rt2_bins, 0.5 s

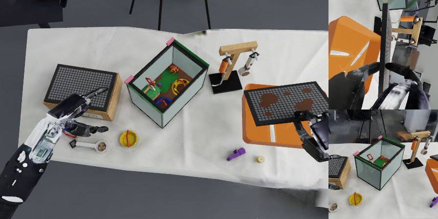R 389 -312 194, 72 37 -59, 52 28 80, 5, tips 20 8 146, 12 43 143, 0 30 93, -13 21 91, -33 33 92. L 383 177 124, 34 -86 -38, 81 5 59, 94, tips 17 -30 146, 27 88 135, 28 31 78, 40 30 74, 52 31 72. Camera 143 -19 770, 37 5 -93, 12 -99 0

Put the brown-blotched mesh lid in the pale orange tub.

0 142 102 98 140 159 104 255 128 128 128 128 128 128 128 128 128 128 128 128 128 128 128 128 128 128 128 128 128 0 128 128 128 128 128 128 128 128 128 128 128 128 128 128 128
